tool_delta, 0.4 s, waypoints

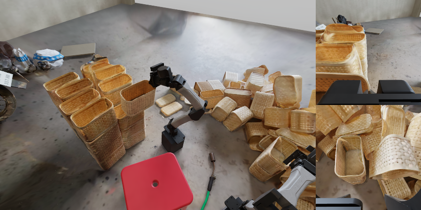R 760 856 333, 61 69 40, 55 -1 -83, 74. L -54 661 856, -66 29 69, 73 6 68, 3. Camera 1273, 0 72 70, 100 0 0

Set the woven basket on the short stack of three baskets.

R500500500500500500500 L507487511487505507497
